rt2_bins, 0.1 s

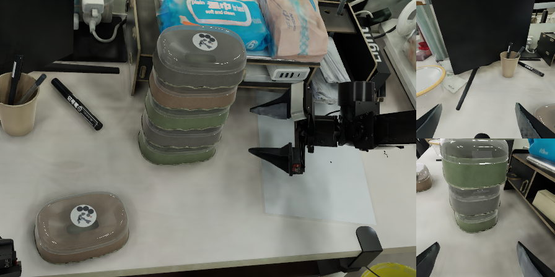R 460 -155 60, 26 92 -30, 97 -25 6, 88. L 244 328 143, 98 12 -13, 12 -99 -4, 88. Camera -105 192 772, 59 -27 -76, -17 -96 21

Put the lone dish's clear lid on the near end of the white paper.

0 134 132 124 125 128 138 0 128 128 128 128 128 128 0
